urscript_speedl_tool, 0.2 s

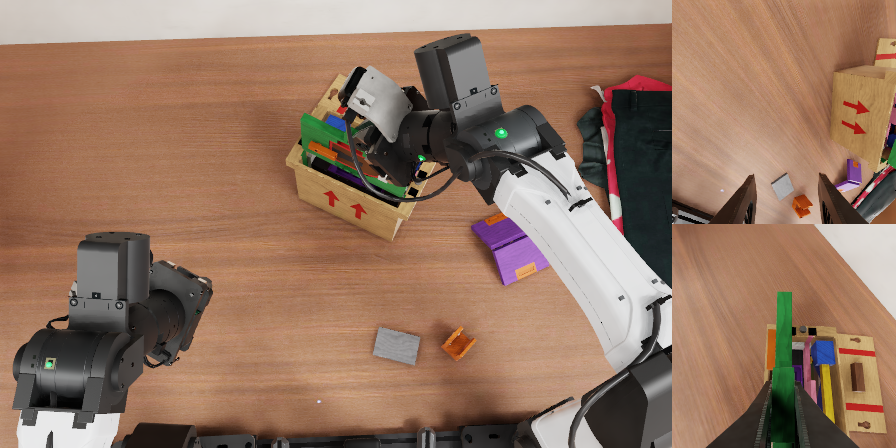R 29 635 360, -63 68 38, 46 -7 89, 12. L -172 688 167, 22 87 45, 42 -50 76, 36. Camera 896, 0 93 36, 100 0 0

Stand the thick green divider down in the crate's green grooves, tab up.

speedl(in_tool([-0.018, 0.004, 0.030, 0.04, -0.06, 0.03]), a=5) # right
rq_move(255) # right
speedl(in_tool([0.000, 0.000, 0.000, 0.00, 0.00, 0.00]), a=5) # left
rq_move(153) # left
